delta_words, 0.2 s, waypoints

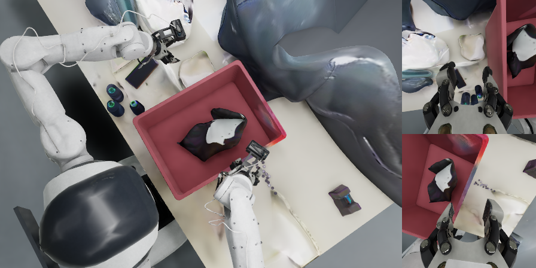R 155 1133 59, 29 87 40, 81 0 -58, 69. L -117 1157 493, 49 85 21, 38 1 -93, 59. Camera 1477, -1 99 15, 100 1 0

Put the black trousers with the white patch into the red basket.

R right 4 up 5 near 10 tipaway 1 cw 1 open 1 L right 0 open 1
